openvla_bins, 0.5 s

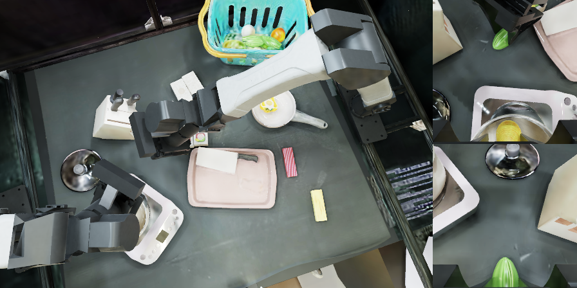R -124 10 725, -62 37 69, -32 -92 21, 33. L -213 147 634, 19 -22 96, 86 50 -6, 43. Camera 723, 0 -22 -97

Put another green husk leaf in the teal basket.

140 94 89 129 133 132 77 148 99 98 134 128 125 147
